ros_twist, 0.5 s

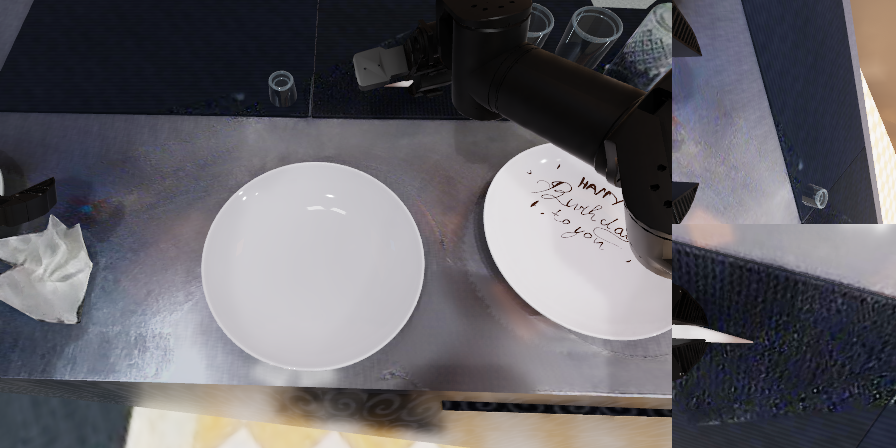R 725 -101 30, 48 2 -88, 85 24 47, 10. L 470 444 140, 75 -31 -58, -39 -92 -1, 94. Camera 152 45 633, 43 0 -90, -1 -100 0

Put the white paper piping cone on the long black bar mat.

right_twist: {linear: {x: 0.000, y: 0.002, z: 0.000}, angular: {x: -0.01, y: 0.00, z: 0.01}}
right_gripper: {position: 0.003}
left_twist: {linear: {x: 0.000, y: 0.000, z: 0.000}, angular: {x: 0.00, y: 0.00, z: 0.00}}
left_gripper: {position: 0.094}
